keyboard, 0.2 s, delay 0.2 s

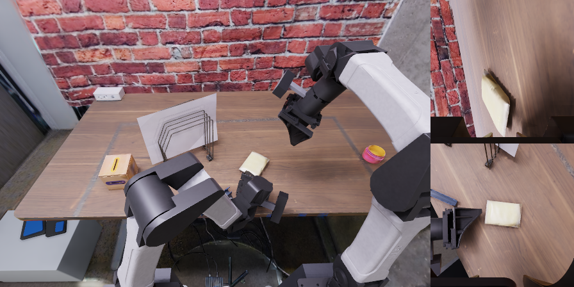R 235 415 428, -36 91 19, 47 0 88, 59. L 100 599 415, 37 46 81, -19 89 -41, 31. Camera 630, -1 72 70, 100 1 0

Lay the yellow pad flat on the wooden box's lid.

R> x1 L> f7 w1
